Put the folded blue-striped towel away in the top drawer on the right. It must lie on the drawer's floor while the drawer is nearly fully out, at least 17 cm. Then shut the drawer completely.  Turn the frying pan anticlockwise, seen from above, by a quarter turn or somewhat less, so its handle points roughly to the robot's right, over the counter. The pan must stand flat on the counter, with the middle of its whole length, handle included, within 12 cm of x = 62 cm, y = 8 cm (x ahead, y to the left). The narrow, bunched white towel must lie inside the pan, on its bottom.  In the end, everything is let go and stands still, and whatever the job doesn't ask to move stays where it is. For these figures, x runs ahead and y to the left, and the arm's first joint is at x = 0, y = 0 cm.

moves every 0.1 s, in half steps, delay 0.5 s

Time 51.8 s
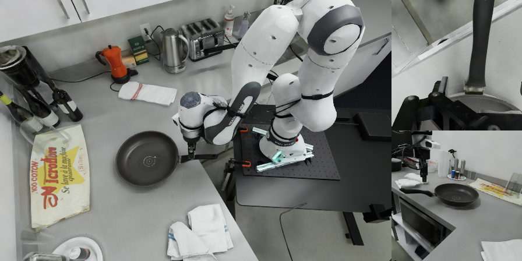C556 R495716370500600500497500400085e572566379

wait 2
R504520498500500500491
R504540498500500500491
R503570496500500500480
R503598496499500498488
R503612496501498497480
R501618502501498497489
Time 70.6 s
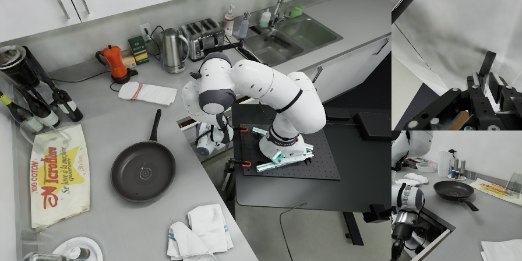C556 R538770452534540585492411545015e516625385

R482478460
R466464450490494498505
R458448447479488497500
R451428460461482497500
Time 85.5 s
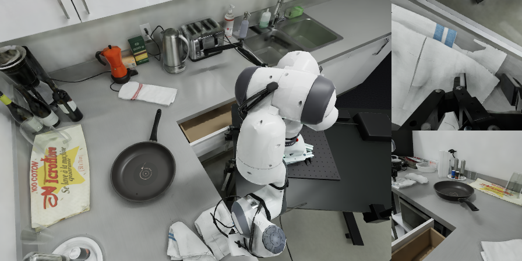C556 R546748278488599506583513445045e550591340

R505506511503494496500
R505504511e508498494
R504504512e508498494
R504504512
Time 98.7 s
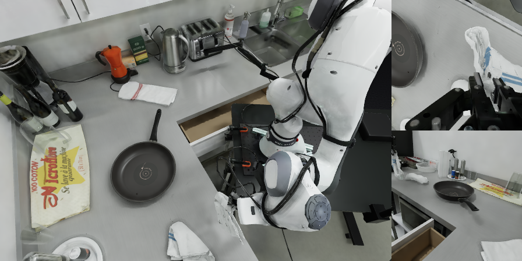C556 R530688303467591524573541445011e594563376

R504490518
R504490516
R500490513
R501492511
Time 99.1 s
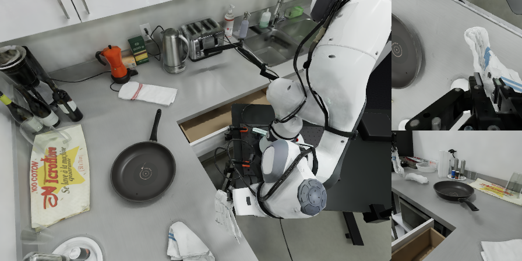C556 R530686304469592523574538445011e596563380

R501496506
hold
hold
hold
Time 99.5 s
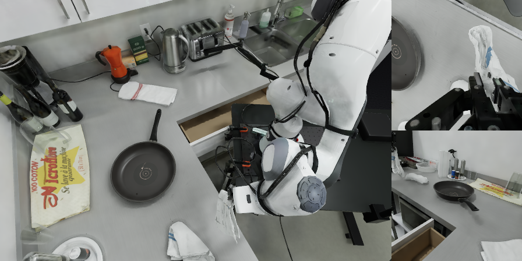C556 R531686306470593522574537444011e597563382

hold
hold
hold
R498500496
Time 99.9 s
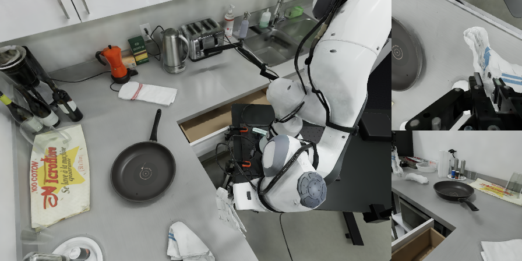C556 R531685307470593522574537444011e598563383

R498500496
R498500496
R498500496
R498500496
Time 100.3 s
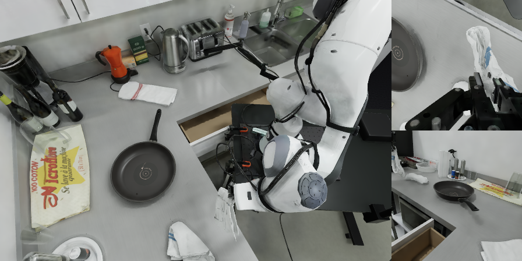C556 R531685307470593522574538444011e598563383

R498500496
R498500496
R498502496
hold
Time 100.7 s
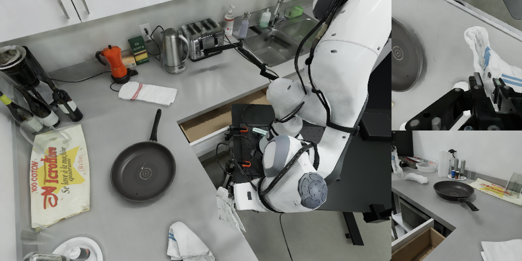C556 R531685307470593522574538444011e598563383

hold
hold
hold
hold
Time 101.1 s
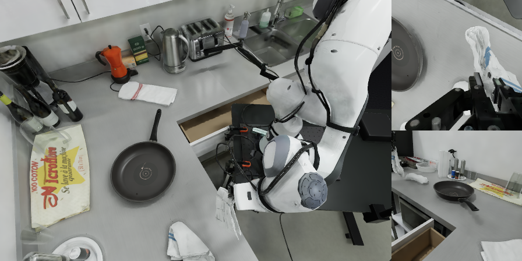C556 R531685307470593522574538444011e598563383

hold
hold
hold
hold
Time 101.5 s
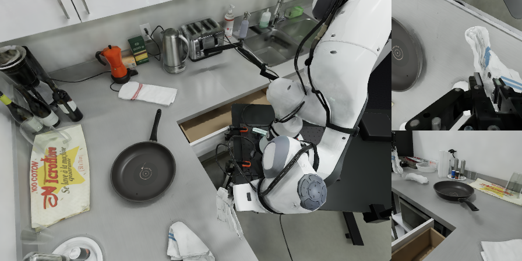C556 R531685306470593523574538444011e598563382

hold
R496500504e501500502
R487500513502504499490e501500502
R472500530501506497490e503500501
R454502547502506495490e504500500
R437502567504508494490e506500499
R428504588504508491490e509500500
R420504605504510489490e511500499
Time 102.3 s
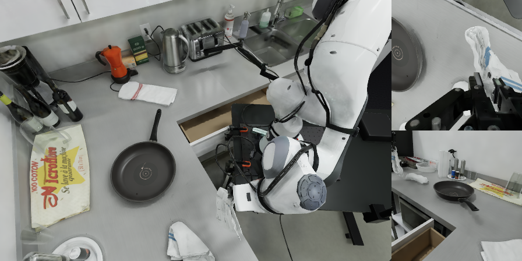C556 R530685307470593523573538443011e598563382

R419506623503510487490e514500497
R419506641500510487490e516500496
R422508657500512487490e518500496
R432508673498512487490e521502494
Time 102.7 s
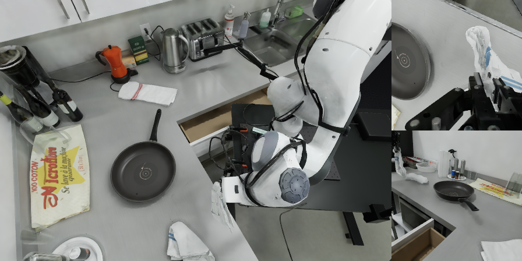C556 R520685317474593527570537439011e598563381

R444508684498514487490e522502491
R459508695496514488490e526502489
R475506700496514491490e527502487
R491506706496514491490e528502484
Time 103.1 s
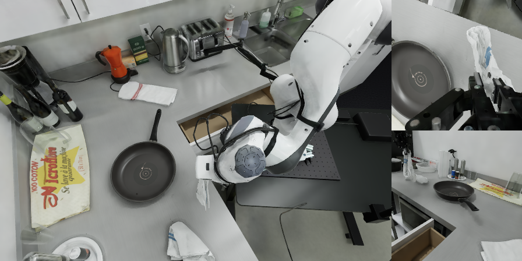C556 R508686336483593532568534435011e598563380

R511504705496514493490e528502479
R526504699495514494490e526502476
R540504692495512494490e522502473
R553502682496512496490e519504470
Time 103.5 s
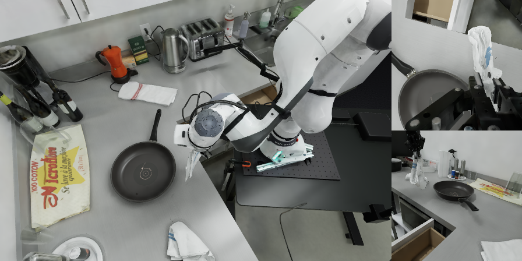C556 R499687365494594533563529428011e598563378

R564502669496512496490e516504470
R570502653496510497490e513504469
R574502635497510499490e512504470
R573500615498508501490e512504470
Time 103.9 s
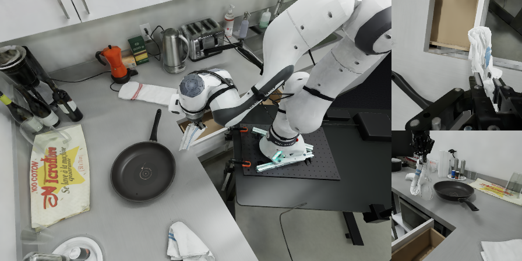C556 R500689401506595531556523420011e597563376

R568500596498506501490e512504470
R561498577499504503490e511504472
R550498555e511504472
R535498534502498504490e514504475
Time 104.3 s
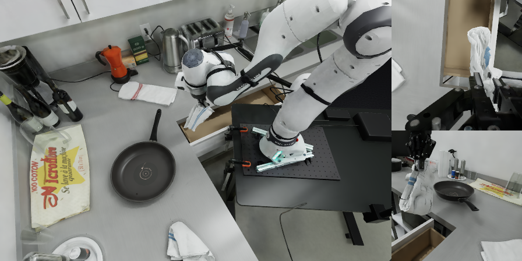C556 R509689423512595528550518415011e596563374

R523498515e515504477
R513496503502496504490
R508496498503496505490
R508496498503496505490
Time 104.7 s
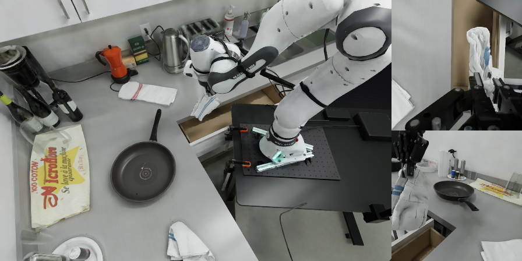C556 R517690437515596525545516412011e595563373

R508496498503496505490
R508496498503496505490
R508496498502496504490
R506496499
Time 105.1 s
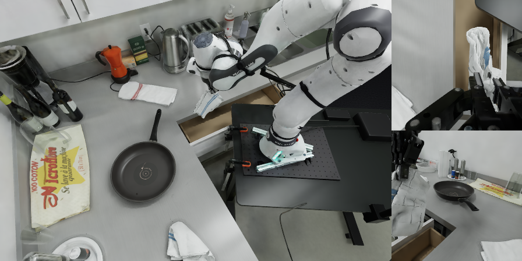C556 R519690439516596525545515412011e595563372

R503498501
hold
hold
hold
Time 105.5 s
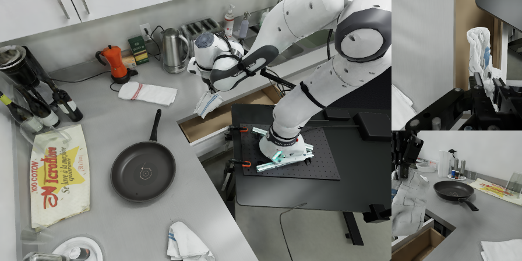C556 R520690439514596525546516413011e596563371

hold
hold
hold
hold
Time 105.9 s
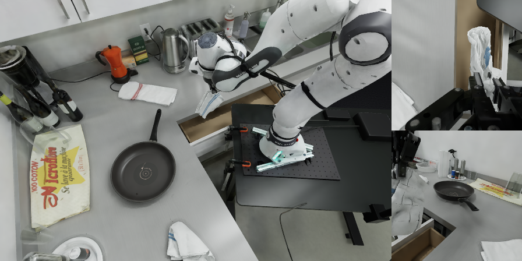C556 R521689439513596526546518413011e597563370

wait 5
R496498500
R496498502
hold
hold
hold
hold
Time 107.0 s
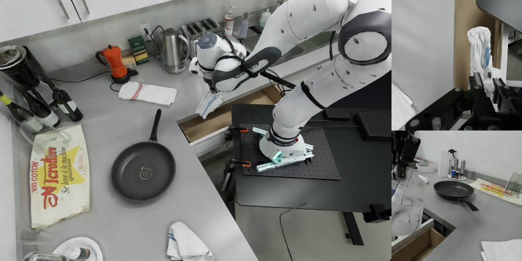C556 R521690439513596526547517413011e597563370

hold
R502530504
R504560507
R504602513502500499490
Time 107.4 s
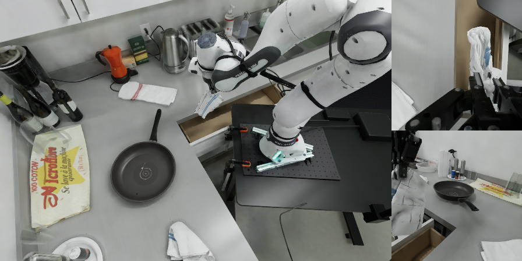C556 R520690439513596526546517413011e595563372

R509636518503500496490
R505656520
R496664520501502497490
R485662523500502500490
R474660529499502503490
R467660532500502504490
R467662537
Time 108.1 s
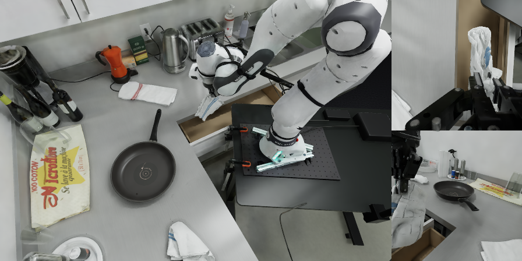C556 R521704443515595528547518414011e586564382

R473658522
R479650508496500502490
R491628478492498497490
R504608458489498496490
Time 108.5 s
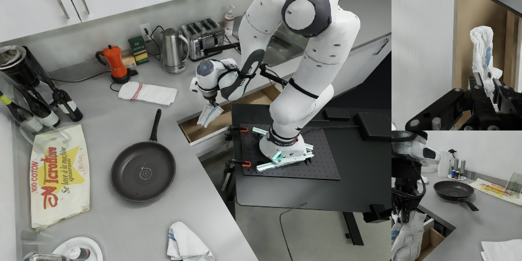C556 R521725447515594530547519414011e573570405

R513590445487498496490
R518580442487498496490
R515578450488498495490
R512580461491496496490
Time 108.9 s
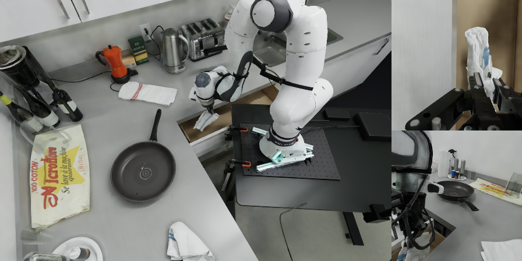C556 R520746449516595527546517413011e562583423

R496576487498496501490
R485570510506496504490
R475556530519498511490
R470544539528498515490
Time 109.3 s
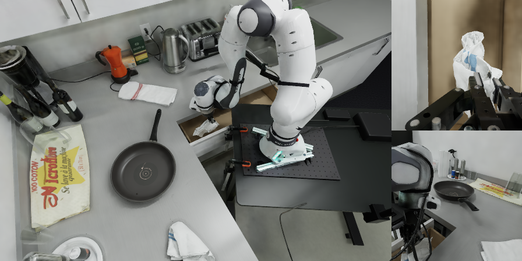C556 R522758441520596519546508411011e555593430

R470532544534496519490
R470526544537496520490
R476520541535498516490
R478514536530498514490
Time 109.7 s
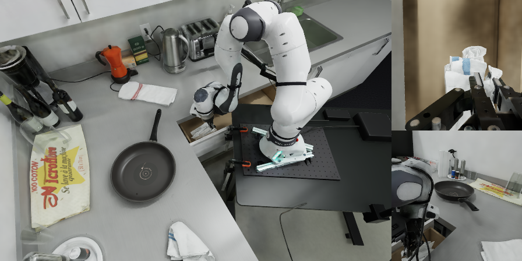C556 R522768441519596519546509412011e551600434

R485508523521498510490
R491504513514496506490
R497502508509496504490
R500500504505496502490
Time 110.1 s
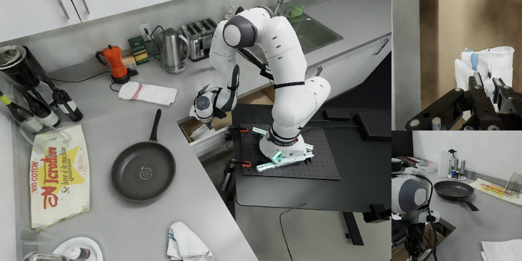C556 R517773448510593536544528415011e546605433

R500498504505496502490
R502498504505496502490
hold
R502496499503498501523
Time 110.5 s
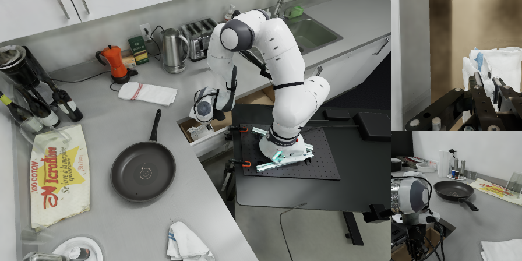C556 R516774450508591540543533416011e544607433

R501496497502500499523
R503494496502500499523
R503492496500500500514
R503472487500500500505
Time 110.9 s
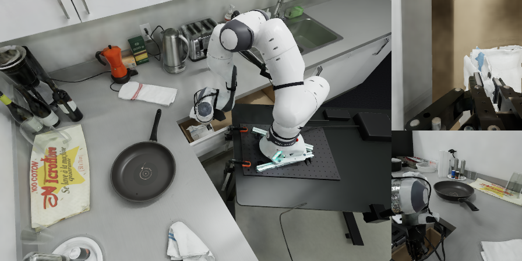C556 R516774451506591542544535417011e544607432

R503454479
R504430467497490490500
R506412459494480483500
R510398453491466473500
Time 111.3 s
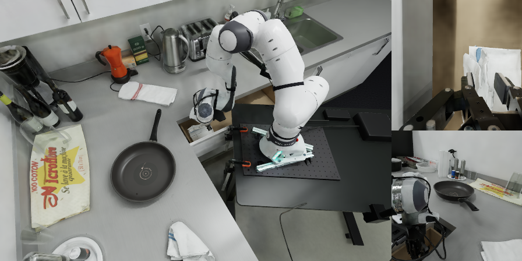C556 R515774450506590543544536418034e543606431

R513394449488458468500
R517402453489458470500
R517412458488462472500
R519436470490476480500
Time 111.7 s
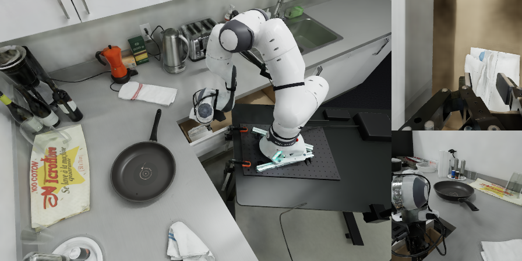C556 R515770448507590543548535420034e543603429

R517456480492486488500
R514472488495494494500
R511482490494496496500
R509486491494498496500
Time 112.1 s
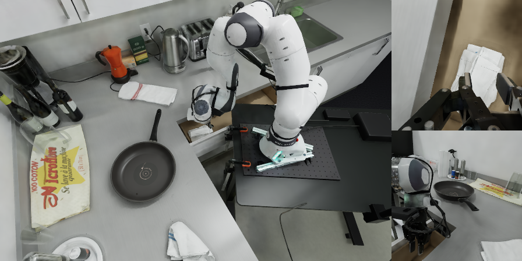C556 R515759442512590542568524430034e545594422

R507486492
R505486493
R503488496
R503492496
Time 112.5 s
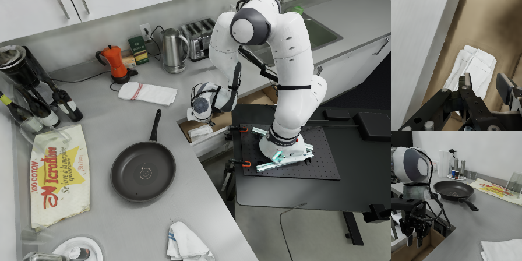C556 R516755441513590542572520434034e548590419

hold
hold
hold
R498504501
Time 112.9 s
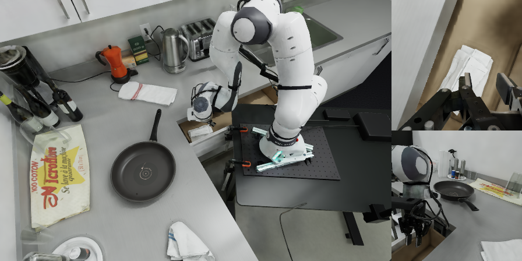C556 R517754440514591540573518434034e548589419

R498504501
R498504501
R498504501
R498504501
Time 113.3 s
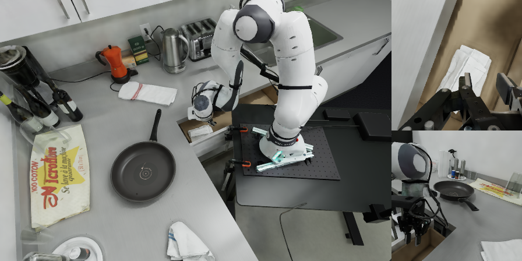C556 R517753440514591539573517434034e550588419

R498504501
R498504501
R498504501
R498504501
R498504501
R498504501
R498504501
R498504501
R505504470497478490492
R513502442492456479492
R523500408487432466483
R534496385486418458489
R540494379487410455482
R543494385487406453490
R543520411494402456487
R542546437497402459500
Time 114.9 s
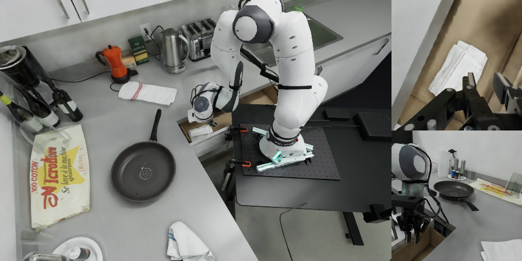C556 R518754431514592537587506451019e548588417

R534578479503410470500
R523604511506418477500
R503592550511444490500
R485572572516466501500
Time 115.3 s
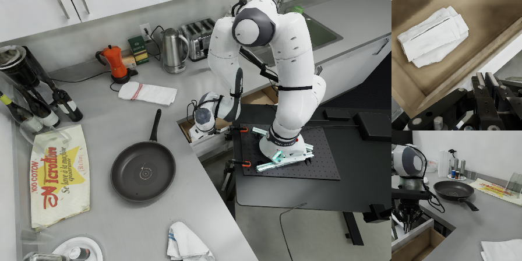C556 R522755415517592536598486490004e544589414

R462552599522480513500
R448536615529488521500
R434528636536490527500
R422524657539492530500
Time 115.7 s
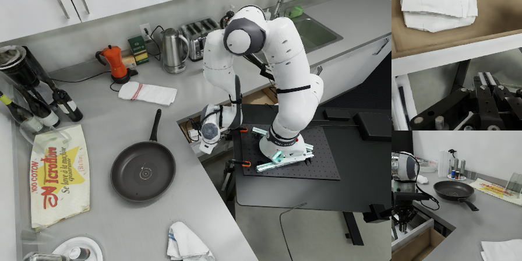C556 R527765413512589543592473529000e537596413

R418524666542492530500
R419526665542494530500
R423528659540494531500
R426530651538492532500
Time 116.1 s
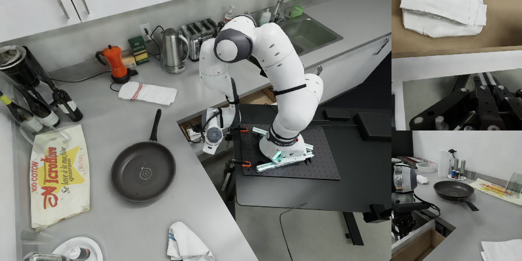C556 R525773423505586551591475534000e533605416

R440524617528494524500
R451516585518496518500
R459508556510496511500
R462502541506496508500
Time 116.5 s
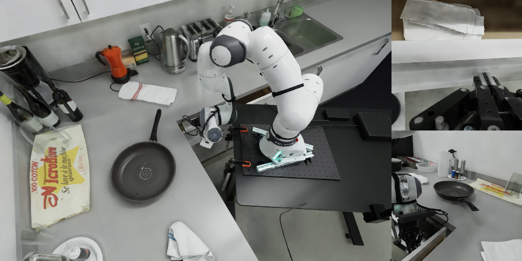C556 R516776445493575566593480532000e531612419

R470498533504496507500
R472498530503496505500
R475498526503496505500
R477498521502494504500
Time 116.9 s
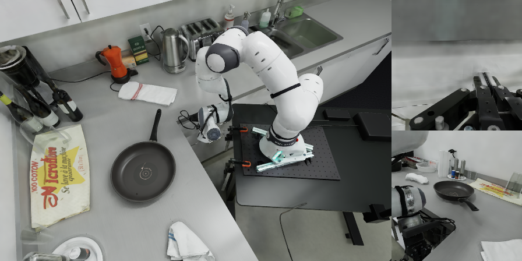C556 R509779460487567574594484531000e529618421

R479498517500494504500
R481498516500494504500
R481496516500494504500
R481496516500496504500
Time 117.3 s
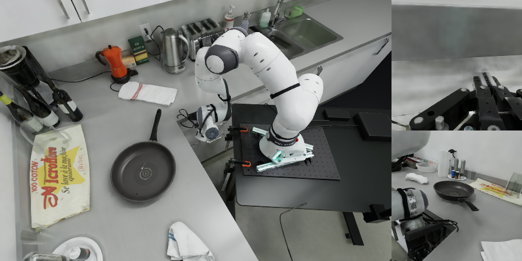C556 R508779462487566574594484531000e529619422

R483496515
R486496512
R487496506
R492496502
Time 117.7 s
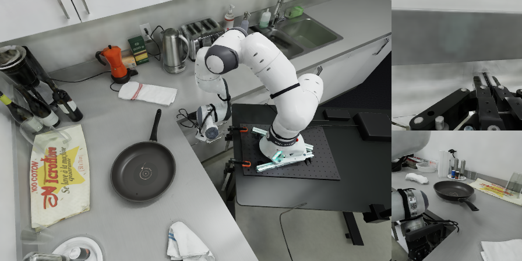C556 R508779462486566574593484532000e529620422

R493496504
R502480486
R511464468
R521436443500500500500
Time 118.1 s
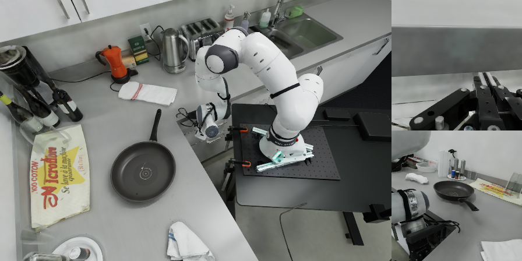C556 R507779464485566574593485533000e529619422

R532410417497500499500
R535372395487504493514
R533344383478510487512
R529324378468512480520
R527312379464512478511
R528314377462512477520
R532322372462510477512
